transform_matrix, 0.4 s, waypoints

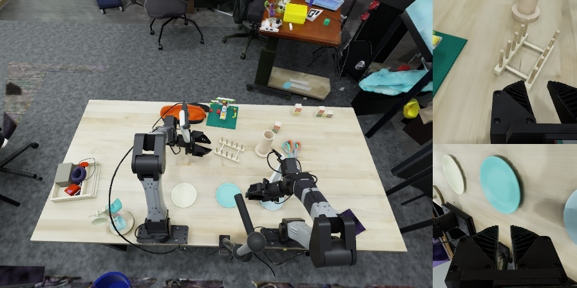R 154 -100 74, 3 73 -68, -9 -68 -73, 16. L 391 80 80, 11 -91 -39, -99 -15 6, 36. Camera -176 46 1004, 53 0 -85, 3 -100 2
right matrix: 0.996 -0.090 0.028 0.154 -0.082 -0.680 0.729 -0.100 -0.047 -0.728 -0.684 0.074; gripper: 0.016
left matrix: 0.110 -0.987 0.113 0.391 -0.382 -0.147 -0.912 0.080 0.917 0.058 -0.394 0.080; gripper: 0.036

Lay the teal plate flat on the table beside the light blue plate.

right matrix: 0.998 -0.049 0.033 0.161 -0.057 -0.675 0.736 -0.099 -0.013 -0.737 -0.676 0.084
left matrix: 0.067 -0.992 0.106 0.392 -0.375 -0.124 -0.919 0.084 0.925 0.022 -0.380 0.107
